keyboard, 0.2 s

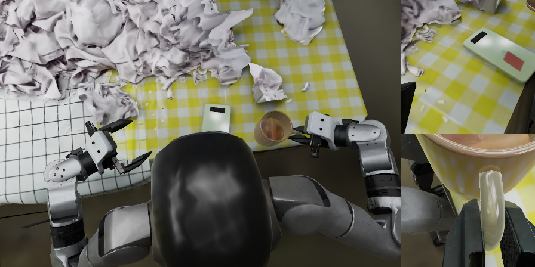R 226 650 126, -72 67 16, 25 3 97, 10. L -142 596 108, 76 39 52, 56 -1 -83, 82. Camera 755, 0 98 20, 100 0 0

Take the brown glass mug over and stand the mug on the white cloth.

R> a12 s1 q3 x10 L> d6 f1 w1 i1 e2
